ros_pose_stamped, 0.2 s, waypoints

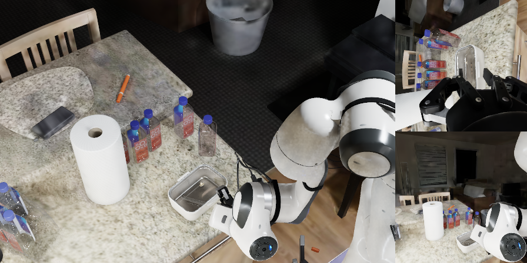R 415 113 137, 76 -33 -56, -61 -4 -79, 48. Camera -168 702 1365, 51 -43 -75, -64 -77 0
pose: {position: {x: 0.4145, y: 0.1128, z: 0.1374}, orientation: {x: -0.584, y: 0.664, z: -0.424, w: 0.196}}
gripper: {position: 0.0480}

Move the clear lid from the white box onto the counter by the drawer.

pose: {position: {x: 0.4403, y: 0.0979, z: 0.1133}, orientation: {x: -0.575, y: 0.664, z: -0.435, w: 0.197}}
gripper: {position: 0.0484}
